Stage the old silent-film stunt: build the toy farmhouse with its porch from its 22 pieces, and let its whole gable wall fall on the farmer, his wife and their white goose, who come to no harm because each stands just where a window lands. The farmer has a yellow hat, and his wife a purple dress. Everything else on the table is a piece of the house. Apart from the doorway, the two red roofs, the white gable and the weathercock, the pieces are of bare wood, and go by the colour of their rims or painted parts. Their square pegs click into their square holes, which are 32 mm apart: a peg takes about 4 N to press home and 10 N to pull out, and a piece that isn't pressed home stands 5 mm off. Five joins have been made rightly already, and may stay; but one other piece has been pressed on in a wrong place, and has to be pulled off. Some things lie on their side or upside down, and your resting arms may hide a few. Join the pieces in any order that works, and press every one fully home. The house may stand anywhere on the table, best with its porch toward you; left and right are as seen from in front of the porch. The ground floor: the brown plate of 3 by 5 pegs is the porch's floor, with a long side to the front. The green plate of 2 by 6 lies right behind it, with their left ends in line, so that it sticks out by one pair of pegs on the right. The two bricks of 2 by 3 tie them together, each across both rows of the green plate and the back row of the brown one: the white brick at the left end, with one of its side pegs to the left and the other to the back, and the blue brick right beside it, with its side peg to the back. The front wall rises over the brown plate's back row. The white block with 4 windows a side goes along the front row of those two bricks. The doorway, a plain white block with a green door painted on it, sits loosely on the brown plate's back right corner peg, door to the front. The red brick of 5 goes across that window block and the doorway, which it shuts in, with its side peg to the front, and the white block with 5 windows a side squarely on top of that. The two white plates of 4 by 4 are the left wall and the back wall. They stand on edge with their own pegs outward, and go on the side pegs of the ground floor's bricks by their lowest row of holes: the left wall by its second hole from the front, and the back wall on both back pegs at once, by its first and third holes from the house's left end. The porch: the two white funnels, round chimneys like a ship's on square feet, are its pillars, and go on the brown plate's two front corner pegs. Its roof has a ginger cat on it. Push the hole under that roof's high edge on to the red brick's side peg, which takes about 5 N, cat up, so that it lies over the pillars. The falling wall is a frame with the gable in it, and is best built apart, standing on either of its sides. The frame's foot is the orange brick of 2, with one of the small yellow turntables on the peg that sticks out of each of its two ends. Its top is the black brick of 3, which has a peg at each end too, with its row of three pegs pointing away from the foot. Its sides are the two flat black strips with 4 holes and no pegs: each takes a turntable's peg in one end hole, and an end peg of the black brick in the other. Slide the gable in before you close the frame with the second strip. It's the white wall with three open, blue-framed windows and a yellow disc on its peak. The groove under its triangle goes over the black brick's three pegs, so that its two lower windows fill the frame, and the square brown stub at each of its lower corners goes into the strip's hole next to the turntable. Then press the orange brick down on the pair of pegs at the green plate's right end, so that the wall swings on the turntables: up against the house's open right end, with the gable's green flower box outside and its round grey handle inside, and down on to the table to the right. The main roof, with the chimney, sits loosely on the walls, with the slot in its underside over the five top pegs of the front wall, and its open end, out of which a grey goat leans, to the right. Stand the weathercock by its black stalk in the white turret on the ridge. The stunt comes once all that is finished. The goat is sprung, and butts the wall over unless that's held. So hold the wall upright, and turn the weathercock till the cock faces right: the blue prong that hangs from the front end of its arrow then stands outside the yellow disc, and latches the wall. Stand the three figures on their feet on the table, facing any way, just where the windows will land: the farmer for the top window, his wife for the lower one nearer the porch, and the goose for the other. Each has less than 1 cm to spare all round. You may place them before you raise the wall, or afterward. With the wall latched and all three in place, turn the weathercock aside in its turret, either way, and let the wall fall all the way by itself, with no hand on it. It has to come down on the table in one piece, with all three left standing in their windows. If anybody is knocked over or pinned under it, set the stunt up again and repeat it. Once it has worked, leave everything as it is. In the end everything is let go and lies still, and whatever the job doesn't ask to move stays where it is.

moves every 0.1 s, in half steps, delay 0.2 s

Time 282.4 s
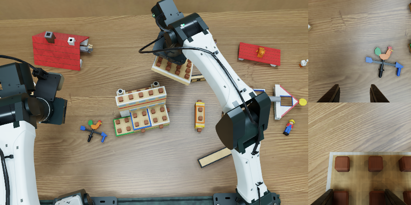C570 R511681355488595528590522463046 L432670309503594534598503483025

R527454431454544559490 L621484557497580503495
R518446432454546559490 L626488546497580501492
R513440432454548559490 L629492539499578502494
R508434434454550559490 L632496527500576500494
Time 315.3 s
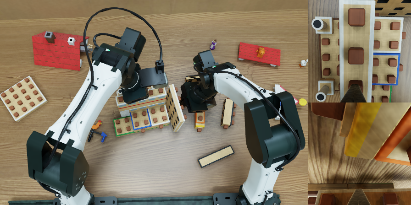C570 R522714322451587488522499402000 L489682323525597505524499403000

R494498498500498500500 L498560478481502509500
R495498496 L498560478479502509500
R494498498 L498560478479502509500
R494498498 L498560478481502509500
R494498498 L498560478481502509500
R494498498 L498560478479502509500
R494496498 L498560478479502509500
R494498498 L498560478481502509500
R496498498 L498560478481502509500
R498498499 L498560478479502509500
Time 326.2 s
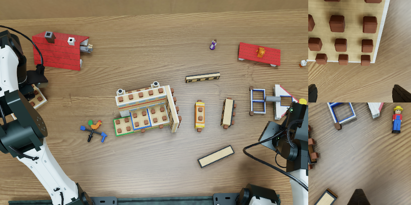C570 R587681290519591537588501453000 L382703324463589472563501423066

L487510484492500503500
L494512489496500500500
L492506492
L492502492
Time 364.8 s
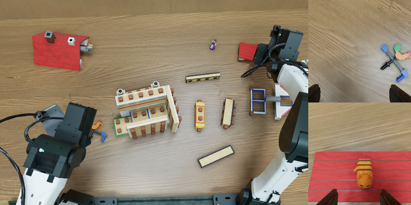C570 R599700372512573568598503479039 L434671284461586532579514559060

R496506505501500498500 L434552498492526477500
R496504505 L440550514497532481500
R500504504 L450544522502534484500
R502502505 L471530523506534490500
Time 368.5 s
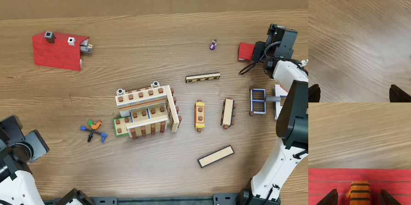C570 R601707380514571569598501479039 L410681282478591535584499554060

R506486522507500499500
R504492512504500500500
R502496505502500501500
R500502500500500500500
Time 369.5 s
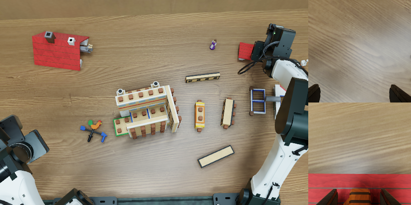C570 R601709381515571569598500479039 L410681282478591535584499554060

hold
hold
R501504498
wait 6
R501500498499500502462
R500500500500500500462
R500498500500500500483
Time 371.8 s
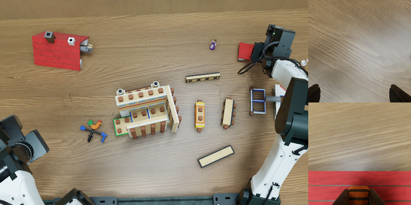C570 R601710381514572568598501479019 L410681282478591535584499554060

R429326546526472494490
R408316548526466494490
R397316544526462494490
R392320535526460494490
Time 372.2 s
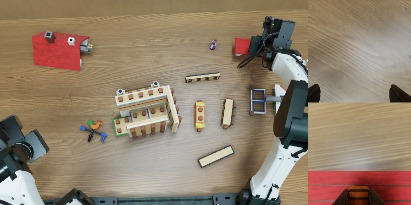C570 R594700384508573568599501487019 L410681282478591535584499554060

R391324528526460494490
R389324516526460494490
R388322508528460496490
R389318497528460496490
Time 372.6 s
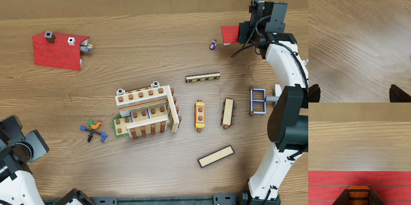C570 R577685388496571571600500506019 L410681282478591535584499554060

R389318490528460496490
R391318480529460497490
R391320472529458497490
R394322458529460499490
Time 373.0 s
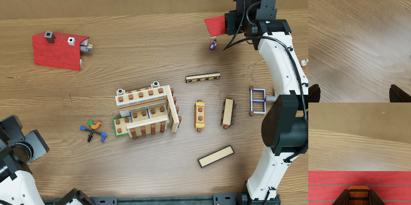C570 R560671388483569571597499524019 L410681282478591535584499554060

R396322452529460499490
R399324440530460500490
R401326435530460500490
R405334428528458501490
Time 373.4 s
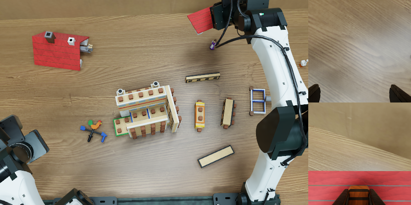C570 R543656383470567569591497542019 L410681282478591535584499554060

R406340424529458503490
R404390440523458503490
R397438455513458499490
R392476468509458499490
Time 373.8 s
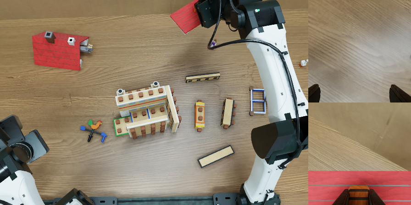C570 R528642375458563565581494558019 L410681282478591535584499554060

R388506483507458499490
R385536491505460498490
R383540494507460499490
R381536489506460500490
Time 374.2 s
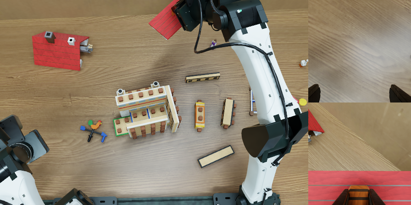C570 R513640371447563558570493571019 L410681282478591535584499554060

R383534484506458500490
R386534476507458503490
R389536471507460503490
R389538464507460505490
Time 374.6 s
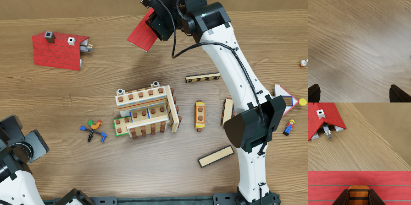C570 R492656370439566543553494585019 L410681282478591535584499554060

R389542460505460504490
R391542454505460504490
R394542453505460504490
R396540448506460507490
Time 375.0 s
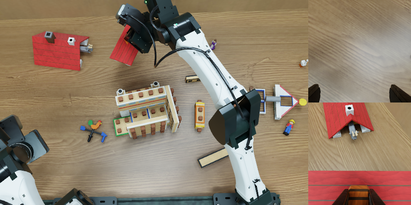C570 R475670364433568530536495593019 L410681282478591535584499554060

R399540445506460507490
R403542438504460506490
R403544436503460508490
R413546433503462508490
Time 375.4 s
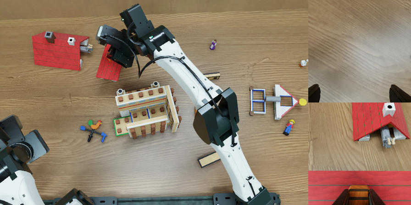C570 R460683356430569516519497598019 L410681282478591535584499554060

R420546436503464508490
R440554442501470507490
R456564449498476504490
R477552462497482503490
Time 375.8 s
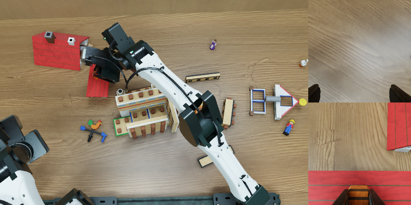C570 R447697346429570502502499600019 L410681282478591535584499554060

R487542475495488502490
R493526491497494501490
R496512498500500500490
R496500498
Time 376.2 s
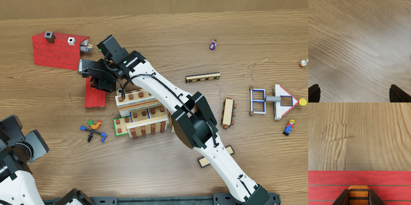C570 R443706341429571497496500600019 L410681282478591535584499554060

R496496498
R494492498
R494488498
R494488498
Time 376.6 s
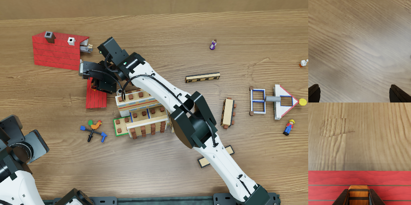C570 R444709341430571497497501600019 L410681282478591535584499554060

R494488498
R494488498
R494488498
R494488498
R494488498
R494488498
R494488498
R494488498
R494488498
R494488498
R494488498
R494488498
R494488498
R494488498
R494488498
R494488498
R496488498
R497488501
R497488501
R497488501
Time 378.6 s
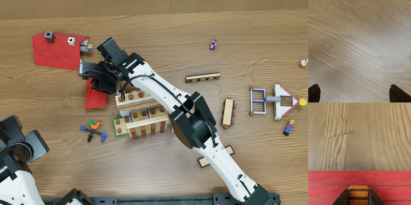C570 R443709341430571497496500600019 L410681282478591535584499554060

R497492501
R498494499498498504490
R498496499
R498500499
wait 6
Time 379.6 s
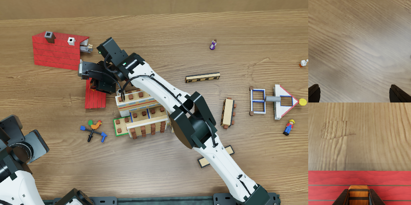C570 R443708341429570497496500600019 L410681282478591535584499554060

hold
R501508503
R501512503
R503512503
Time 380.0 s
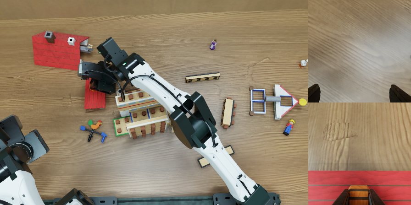C570 R442708341428570496495501600019 L410681282478591536584499554060

R504510502
R504510500
R504510500
R504510500
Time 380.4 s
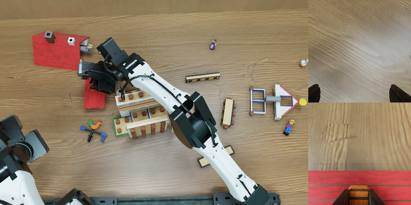C570 R442708341428569496495500600019 L410681282478591536584499554060

R504512500
R504512500
R504512500
R504512500
R504510500
R504512500
R504510500
R504510500
R504510500
R504510500
R504510500
R504510500
R504510500
R504508500
R504508500
R504508500
R504506500
R504504502
R502504501
R502504501
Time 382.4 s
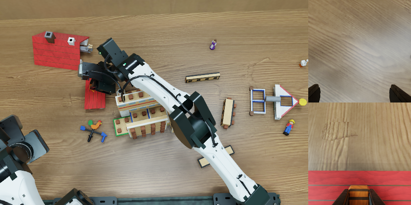C570 R442709341428570496495501600019 L410681282478591536584499554060

R502504501
R504502502
hold
R502502501501502498516
R502502501501502498516
R504502502501502498513
R504502502
R504502500
R504500502
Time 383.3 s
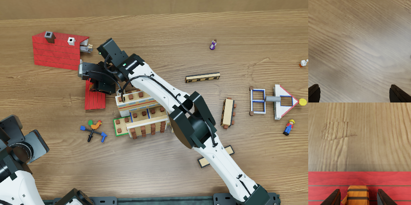C570 R442709341428569496495501600034 L410681282478591536584499554060

R504500502
R504498502
R504498502
R504498502
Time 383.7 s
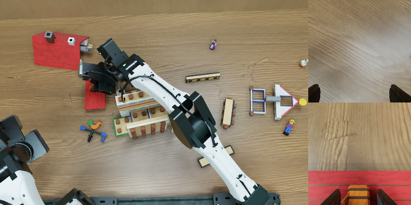C570 R442710341428570496495501600034 L410681282478591536584499554060

R504498502
R504498502
R504498502
R504498502
R504498502
R504498502
R503496503
R501494503
R500492504
R500492504
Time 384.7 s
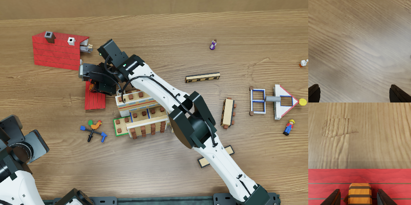C570 R443711340429570496495501600034 L410681282478591536584499554060

R500492504
R500492504
R500492504
R500492504
R500492504
R501492503
R499490502
R501490503
R509456510506498507500 L502486512500508500500
R515420517510496513500 L506472522501516503500
R528410512508496512500 L506468537498532504500
R541396511506498511500 L509470551495546502500
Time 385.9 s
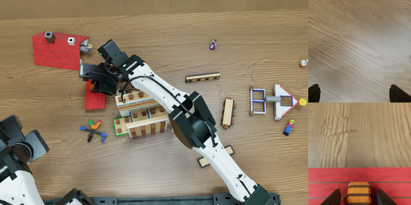C570 R443711340429571496496502600034 L410681283478591535585500553060

R559384520506506507500 L516478565491564501500
R572386526506512502500 L520480576489578500500
R584386533504520502500 L525480584491588501494
R592386539503526499500 L528484588494592500494
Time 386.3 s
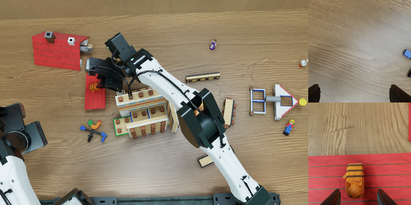C570 R450703342429571497499503600034 L411678290487593535594501533060

R601388538500532496500 L534490590498594499494
R606388538500536496500 L538494592501596498500
R610390533500540496500 L542502591502596496500
R615396526498542495500 L546506593504596495500
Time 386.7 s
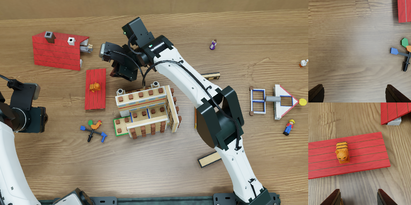C570 R465690348432573505512505599034 L415677304503595531599500489053

R622404520498544495500 L551514591507596494495
R625414513496544494500 L555518590509596493495
R630426505496546494500 L561526588513596490495
R632436501496548494500 L563530587514596486500
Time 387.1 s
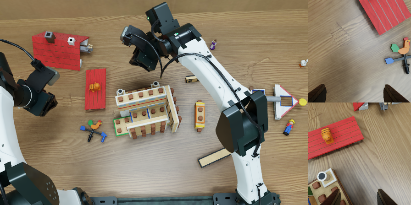C570 R484677352437576516534507594034 L421680318520595524584497445049

R636444492496550494500 L570538581515596485500
R636450485496550494500 L573544580518594482500
R636456475494552493500 L575548570518586482500
R635460468494552493500 L574550561519578480500
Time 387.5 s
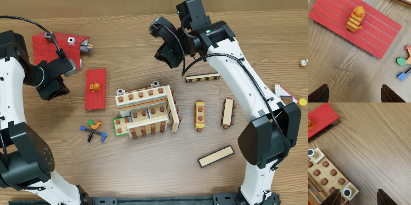C570 R502670352445579526553509584034 L428686330533593516554495416045

R634466460496552494500 L563542550518562484495
R632472453496552494500 L551536543519548486495
R629478446496554494500 L538532518507528488500
R627484440496554494500 L531532498498512488500
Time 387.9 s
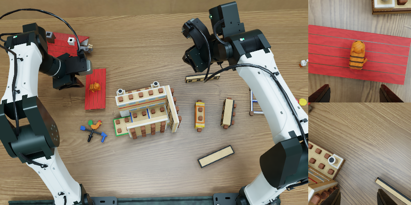C570 R527666346458583536576510564034 L439696340545589505514499401042

R622492432497556492500 L514522497498506490500
R620496426495556491500 L505518493497504492500
R616504420494556493500 L504514495499504493500
R614508420496558494500 L506514496497502492500
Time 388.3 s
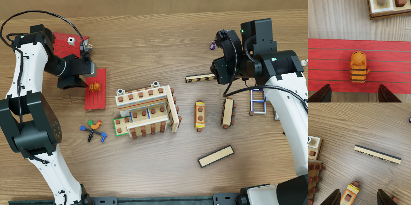C570 R547665335472586543591510540034 L442699341547588503507500400041

R606516412497558492500 L509514495497502492500
R600520407497558492500 L508514497497502492500
R595524403497560492500 L508514497497502492500
R592528400497560492500 L508512497496500494500
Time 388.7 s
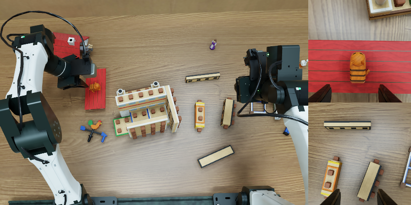C570 R564668321487588545599508512034 L442699341547588503505501400041

R586534397497562492500 L508512497496500494500
R580536397497562492500 L508514497496500494500
R567534407497556492500 L507514499496500494500
R558530418499550493500 L507512499496500494500
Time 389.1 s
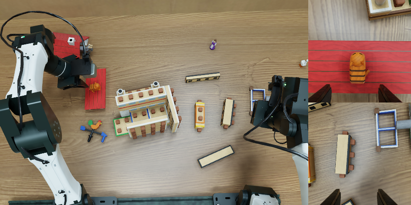C570 R577673304504590544598505481034 L442700341547588503505501400041

R543522440499538493500 L507512499496500494500
R531518457498528495500 L507512499496500494500
R518516482495516496500 L507512499496500494500
R512518496493506497500 L507512499496500494500
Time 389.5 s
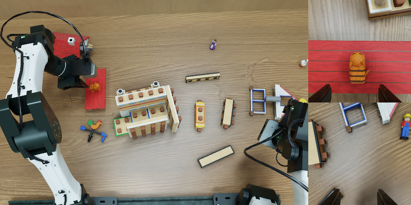C570 R585678292516590541591503458034 L442700341547588503505501400041

R508512501494502498500 L507512499496500494500
R506508500 L505508498
R506504500
R506502500
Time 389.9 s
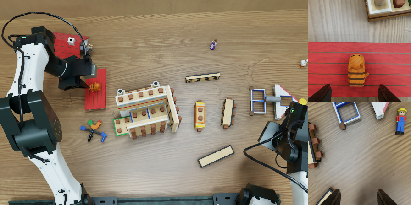C570 R585680291517590539589503455034 L442701341549587502505499400041

R506502500
R506502500
R506500500
R506500500
R506500500
R506500500
R506500500
R506500500
R504502500
R504502500
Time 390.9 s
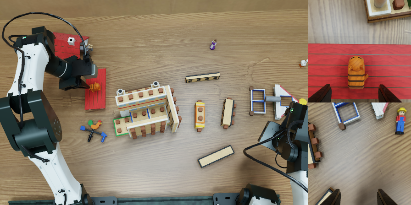C570 R586680291518590539589502455034 L443701341550587502505499400041

hold
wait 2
L508506501
L519510501498500499500
L523524501
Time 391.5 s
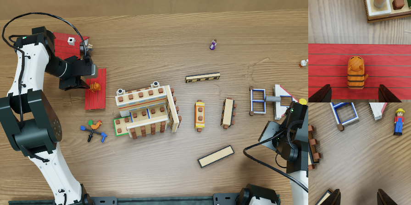C570 R586680291519590539589501454034 L443701340550587502505499400041

L525532502497498501500
L524526499
L524522499
L521520502
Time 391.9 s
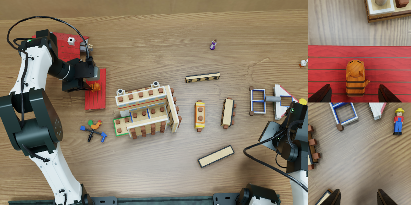C570 R586680291519590539589501454034 L444705340550587501505499400041

L521522502
L519518501
L517514501
L514512502
